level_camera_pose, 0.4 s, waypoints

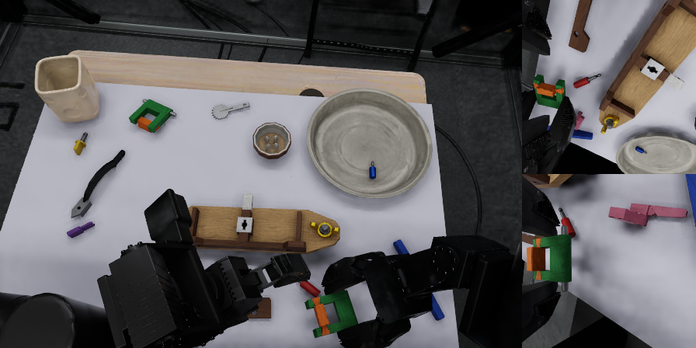R 115 685 71, -47 87 -14, 24 -3 -97, 55. L 26 620 92, 53 84 14, 74 -53 41, 75. Camera 759, 0 91 41, 100 0 0
R529671268453587486524497403055 L506655273553584514574447541075

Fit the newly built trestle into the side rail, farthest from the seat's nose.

R516655288450583475526486404013 L505654277561573529574434510076
